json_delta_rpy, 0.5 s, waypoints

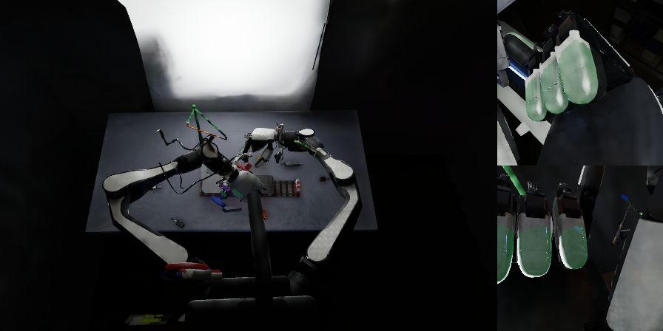R 441 -16 128, -78 58 -24, -59 -81 -2, 42, tips 29 100 70, 34 35 78, 15 70 -3, 30 67 -19, 44 66 -31. L 284 4 165, 13 -12 -98, -61 -79 1, 16, tips 8 -95 84, 7 -52 87, 16 -80 19, 36 -79 13, 54 -79 7. Camera -132 25 1203, 46 -3 -89, -1 -100 2

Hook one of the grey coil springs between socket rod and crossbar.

{"right": {"position": {"x": -8.1, "y": 10.3, "z": -32.0}, "rotation": {"roll": 0.3, "pitch": 0.8, "yaw": -1.5}, "grip": 0.40, "thumb": {"thumb_x": 0.0, "thumb_y": 0.1, "thumb_z": 0.0}, "index": {"index_x": 0.0, "index_y": -0.1, "index_z": 0.0}}, "left": {"grip": 0.00, "thumb": {"thumb_x": 0.0, "thumb_y": -0.2, "thumb_z": 0.1}, "index": {"index_x": 0.0, "index_y": 0.1, "index_z": 0.0}, "ring": {"ring_x": 0.0, "ring_y": 0.0, "ring_z": -0.1}}}
